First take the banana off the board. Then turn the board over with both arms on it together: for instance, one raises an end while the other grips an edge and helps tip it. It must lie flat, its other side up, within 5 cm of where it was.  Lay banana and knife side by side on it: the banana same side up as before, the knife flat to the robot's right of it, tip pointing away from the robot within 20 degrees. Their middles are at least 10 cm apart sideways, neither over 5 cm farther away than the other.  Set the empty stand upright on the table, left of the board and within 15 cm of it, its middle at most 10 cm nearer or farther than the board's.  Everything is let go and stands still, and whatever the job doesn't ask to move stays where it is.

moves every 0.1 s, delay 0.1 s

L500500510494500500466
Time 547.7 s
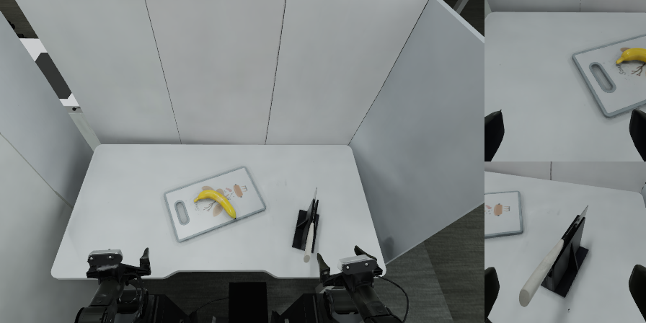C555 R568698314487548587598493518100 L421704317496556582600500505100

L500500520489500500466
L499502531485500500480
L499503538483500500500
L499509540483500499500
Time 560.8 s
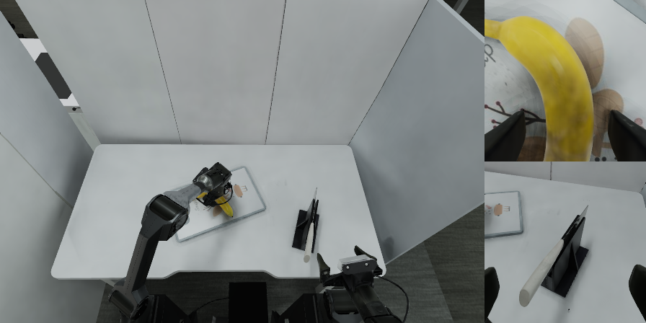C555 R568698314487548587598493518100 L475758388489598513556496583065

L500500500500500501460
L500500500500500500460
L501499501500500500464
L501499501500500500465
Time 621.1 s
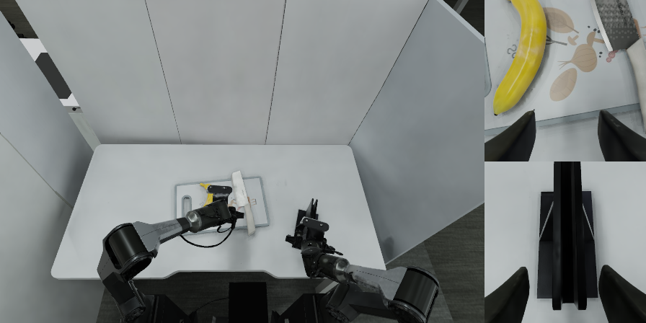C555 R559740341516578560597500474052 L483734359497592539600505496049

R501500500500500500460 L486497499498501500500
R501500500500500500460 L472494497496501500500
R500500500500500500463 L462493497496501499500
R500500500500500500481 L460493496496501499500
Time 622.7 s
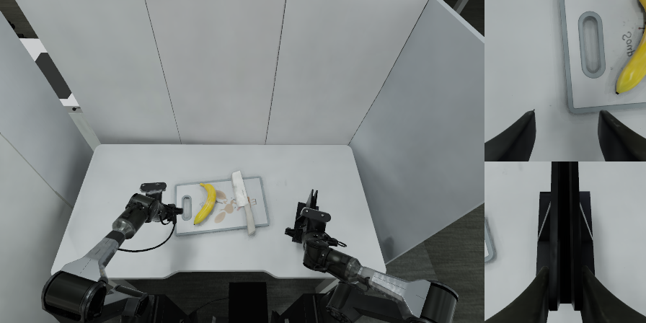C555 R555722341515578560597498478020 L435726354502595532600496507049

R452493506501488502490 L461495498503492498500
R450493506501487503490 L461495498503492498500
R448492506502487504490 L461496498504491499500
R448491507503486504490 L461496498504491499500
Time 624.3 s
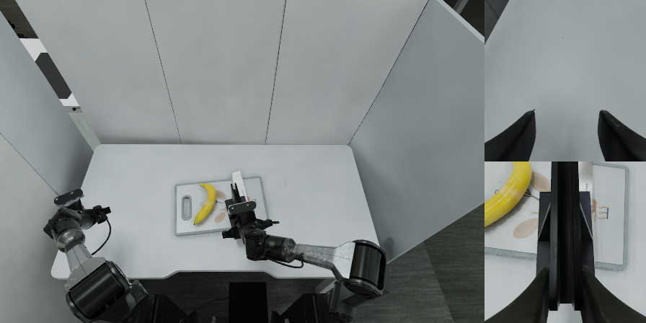C555 R501723347486579560596495528020 L379720349486588546591493541049

R446489502501485505490 L456494501505498505500
R446488502501486505490 L455493501504499505500
R446488501501486505490 L459494501504500505500
R446487501501485505490 L462495501503500505500
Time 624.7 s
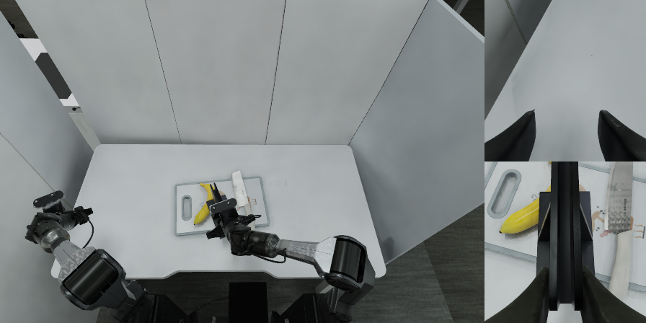C555 R487723348479579557591495541020 L365719348480585550590495543049

R446486500501485505490 L476497502502500503500
R446485501501485505490 L487498503
R446485501501485506490 L494499503
R445484500501485506490 L496499503
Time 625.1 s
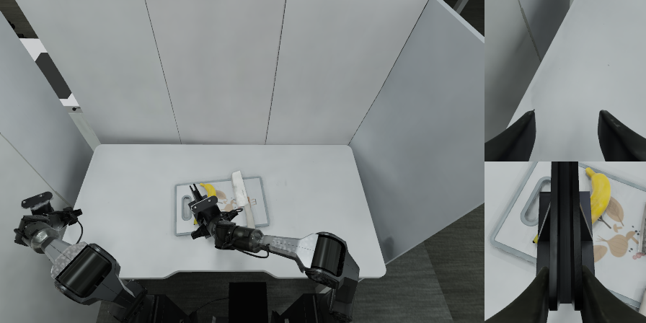C555 R473724350472580553585494553020 L358718348478583551590498543049

R445484500501486506490 L496499503
R445483501501486506490 L498500503
R447483501501486506490 L499500502
R449484500501486506490
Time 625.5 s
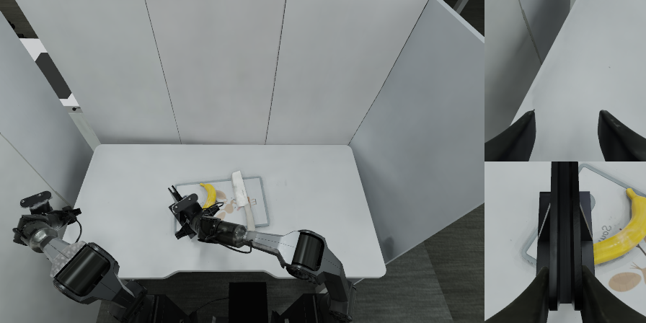C555 R458725351465580548577496564020 L357718348478583551590498543049

R451488501501486505490
R452492501502487505490
R453496501502487506490
R454498501501488506490
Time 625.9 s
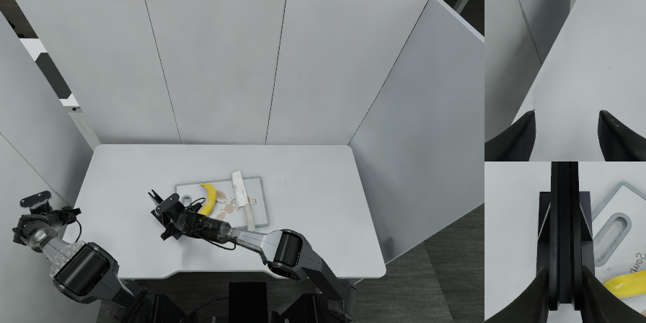C555 R444728351459581542567496574020 L357718348478583551590498543049

R453497502501488506490
R456495503502489506490
R467489502502492507490
R473489502502493507490
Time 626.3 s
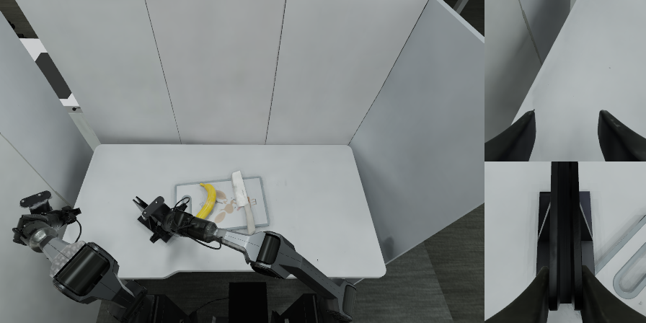C555 R432736351455582536558496582020 L357718348478583551590498543049

R476489502502494507490
R477490502501495507490
R482491501501496507490
R487494500500498506490
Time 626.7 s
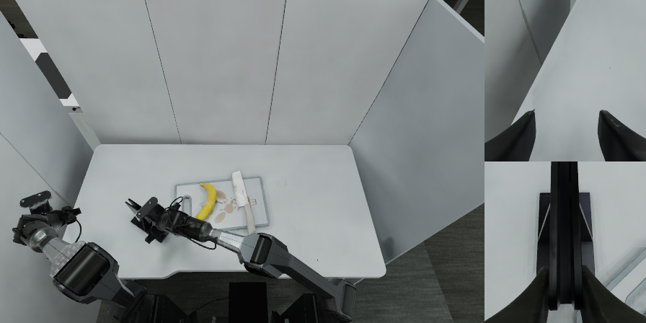C555 R426737352451580534553496585020 L357718348478583551590498543049

R490496500500498505490
R490497499501498505490
R491499499501498504490
R492502499500498504490
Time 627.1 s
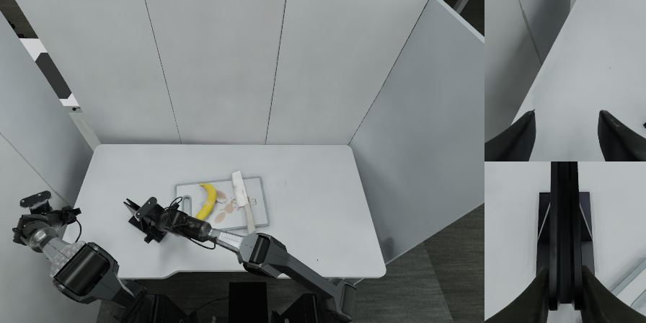C555 R425738352450580534553497585020 L357718348478583551590498543049

R493503498500498503490
R494503498500499503490
R495502498
R496501498
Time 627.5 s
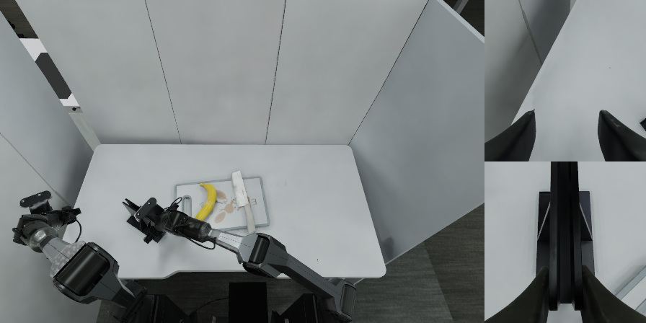C555 R424739352448578534552498585020 L357718348478583551590498543049

R496500498
R497500498
R497500498
R497500498
R497500498
R497500498
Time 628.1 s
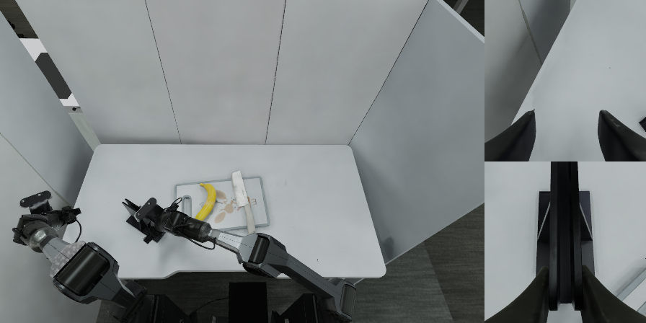C555 R424739352448578534552498585020 L357718348478583551590498543049

R498500499
R498500499
hold
hold
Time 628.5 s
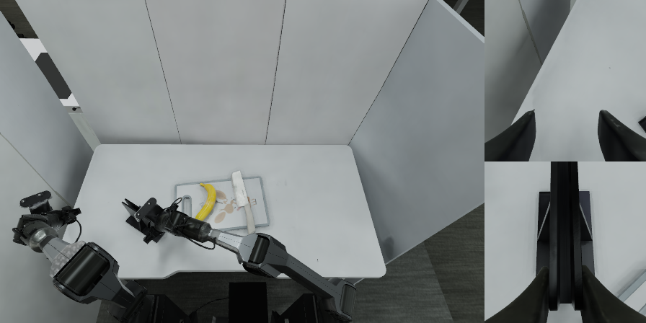C555 R424739352447578534552499585020 L357718348478583551590498543049

hold
R500499500500499500530
R500500500500499500530
R500499500500500500523
R499495500501500501505
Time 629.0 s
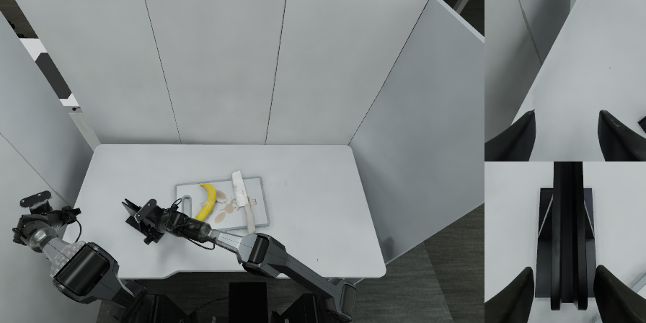C555 R423741352447579532551499586047 L357718348478583551590498543049

R499492501
R500492502
R500492502
R500493501
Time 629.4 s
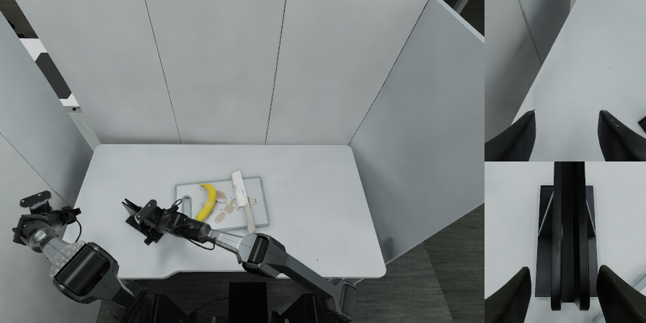C555 R423742351447579532551499586049 L357718348478583551590498543049

R500493501
R505486498
R509480495
R514473491
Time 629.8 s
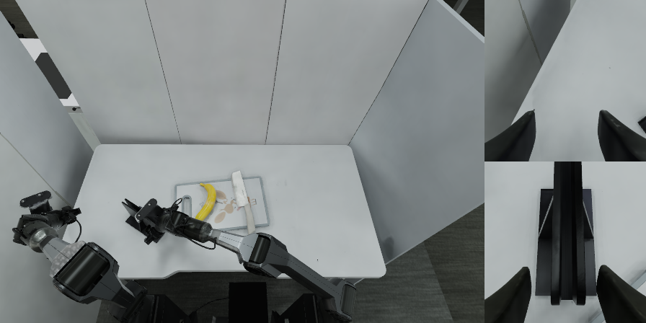C555 R424739351447578533551499586049 L357718348478583551590498543049

R517468489
R521468487500500500500
R523470486499499499500
R526474486
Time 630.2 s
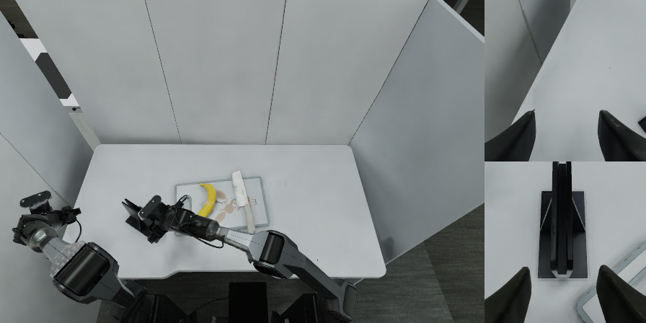C555 R431728349447578533551499586049 L357718348478583551590498543049

R529477487499498498500
R532481488499498497500
R533482489498498497500
R536486491498498497500
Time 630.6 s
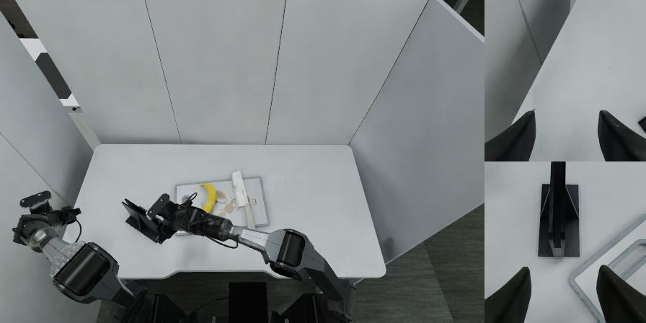C555 R441719345448579532550498587049 L357718348478583551590498543049

R539489494498499497500
R541493497498500497500
R541494498498501497500
R540495499497501498500
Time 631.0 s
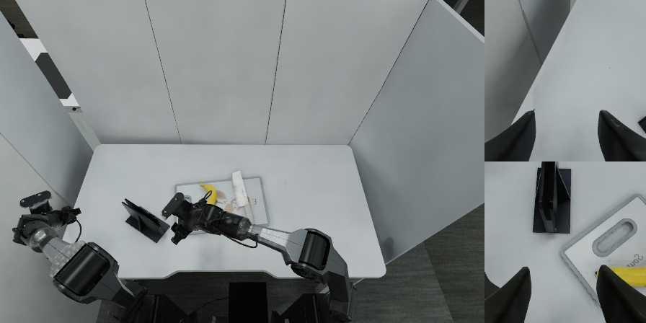C555 R454714343450581531549497587049 L357718348478583551590498543049

R540495499497501498500
R541496500498502498500
R541497500498502498500
R541498500498503499500
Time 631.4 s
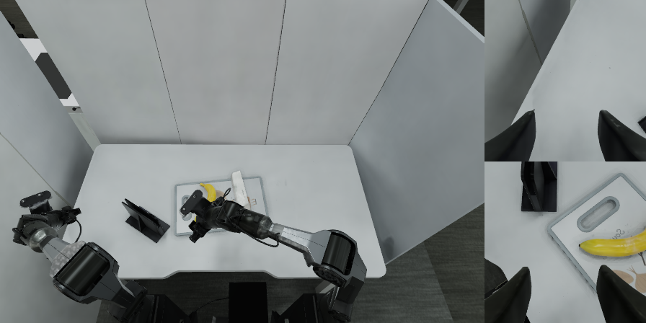C555 R468711343452582531551497586049 L357718348478583551590498543049

R540498501498503499500
R540498501498503500500
R540499501499504500500
R540499501499504500500
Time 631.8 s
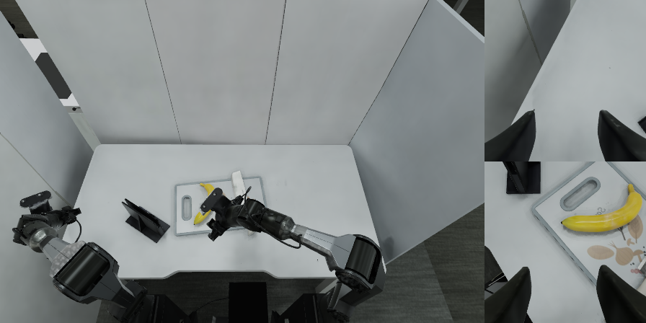C555 R482709343454583532554498584049 L357718348478583551590498543049

R540499501499505500500
R540499502499505501500
R541499501499505501500
R540500501499506502500
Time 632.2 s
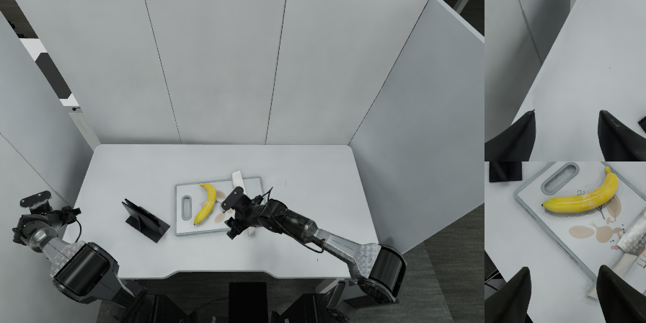C555 R496707344456583535559498581049 L357718348478583551590498543049

R540499501500506502500
R540499501500507502500
R538499501500507502500
R525500501500505502500
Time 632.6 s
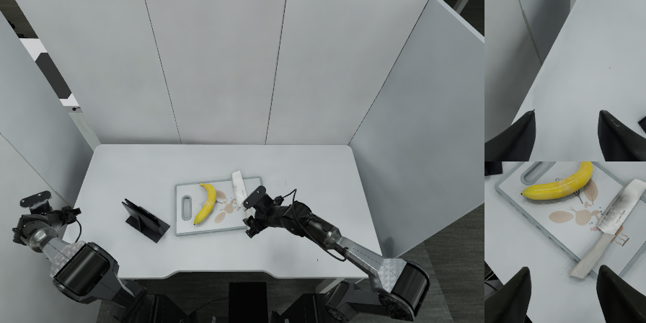C555 R510706345456581539565498576049 L357718348478583551590498543049

R522501501500505502500
R521501500500505502500
R521501500500505502500
R517501500500504501500
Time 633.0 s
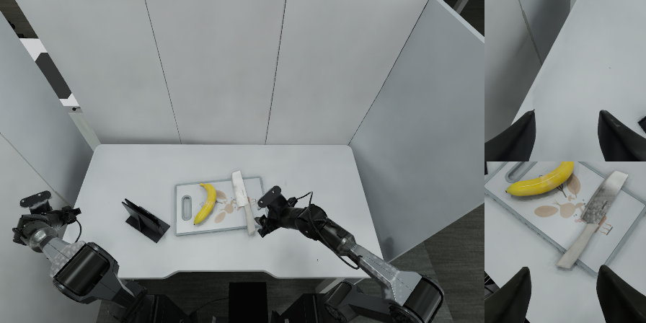C555 R519705345457580543570499571049 L357718348478583551590498543049

R513501500500503501500
R510501501500503501500
R509502500500503501500
R508502500
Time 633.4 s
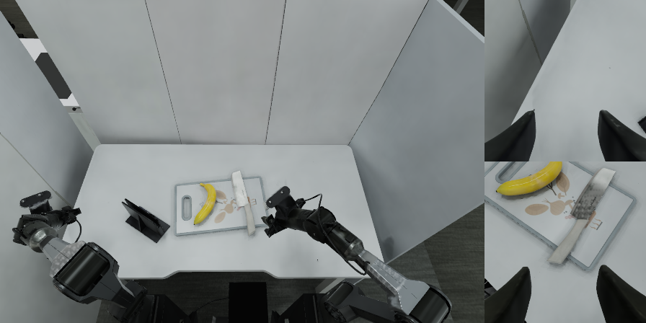C555 R523705345458579546573499569049 L357718348478583551590498543049

R508502500499503501500
R508501501
R506502500499502501500
R504502499
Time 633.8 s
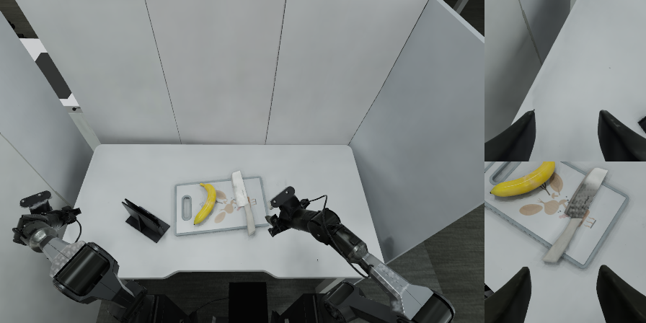C555 R526704346459578548575499566049 L357718348478583551590498543049

R501503499
R500503499
R499503499
R499503499
R499502500
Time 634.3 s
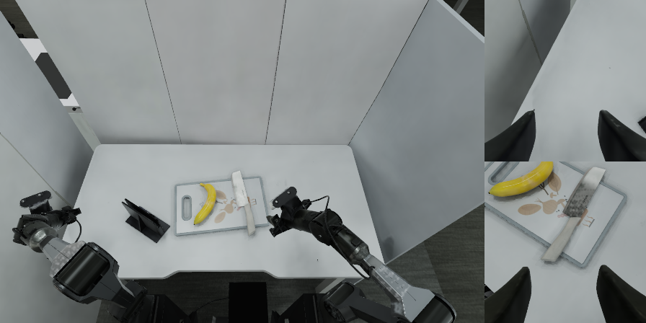C555 R527705346459578548575499566049 L357718348478583551590498543049

R500502500
hold
hold
hold
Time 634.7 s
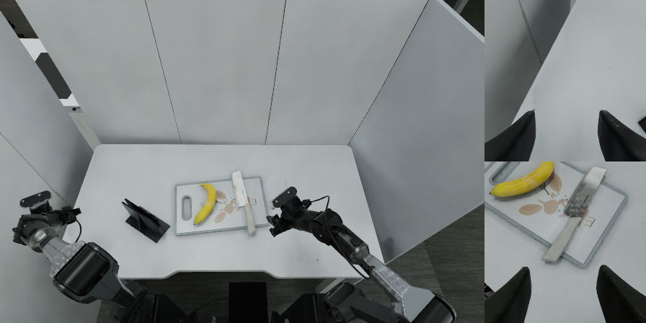C555 R527705346459578548575500566049 L357718348478583551590498543049

hold
hold
hold
hold
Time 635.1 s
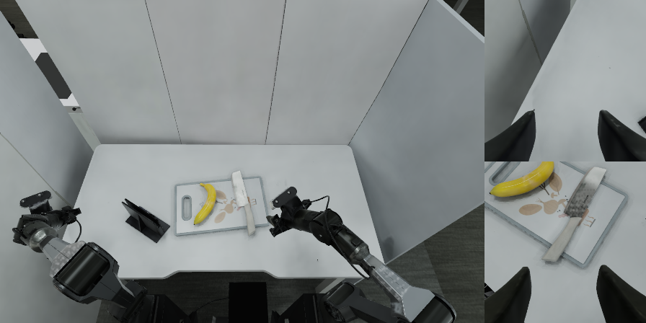C555 R527705346459578548575500566049 L357718348478583551590498543049

hold
hold
hold
hold
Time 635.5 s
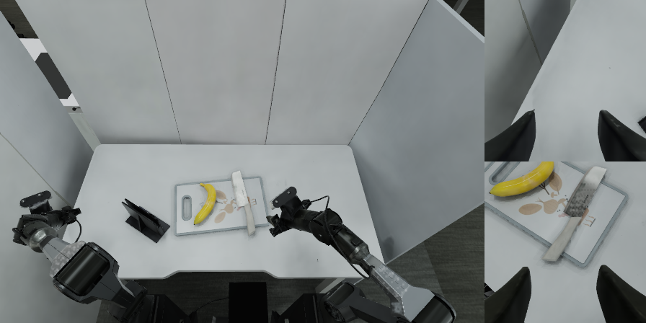C555 R527705346459578548575500566049 L357718348478583551590498543049

hold
hold
hold
hold
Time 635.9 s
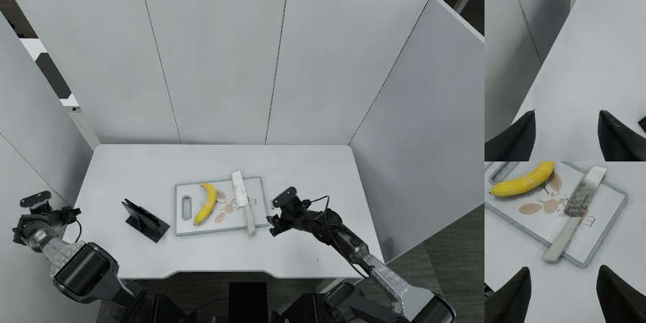C555 R527705346459578547575500566049 L357718348478583551590498543049

done
